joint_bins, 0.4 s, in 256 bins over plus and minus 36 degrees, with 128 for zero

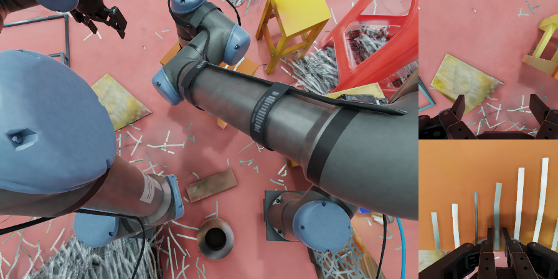R joints -42 -107 -107 -56 90 81, 467 49 284, 0 0 -100, -56 -83 0, 15. L joints -70 -100 -100 -69 90 29, 556 325 370, 0 0 -100, -19 -98 0, 87. Camera 80 -9 940, 23 2 -97, 2 -100 -2

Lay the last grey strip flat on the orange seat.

128 132 132 119 127 129 166 128 128 128 128 128 128 255
